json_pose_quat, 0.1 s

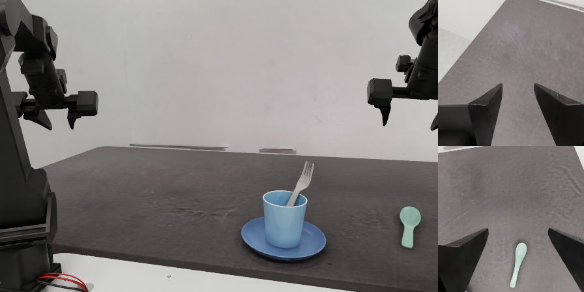R 365 -313 202, 55 -1 -83, -10 -99 -6, 86. L 294 466 183, 59 27 -76, 43 -90 0, 44. Camera -333 -52 289, 96 20 -21, 20 -98 0
{"right": {"position": [0.365, -0.313, 0.202], "rotation": [0.014, -0.955, 0.059, -0.289], "gripper": 0.086}, "left": {"position": [0.294, 0.466, 0.183], "rotation": [0.074, -0.916, -0.205, -0.337], "gripper": 0.044}}

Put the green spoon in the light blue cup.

{"right": {"position": [0.346, -0.317, 0.102], "rotation": [0.014, -0.984, 0.135, -0.113]}}
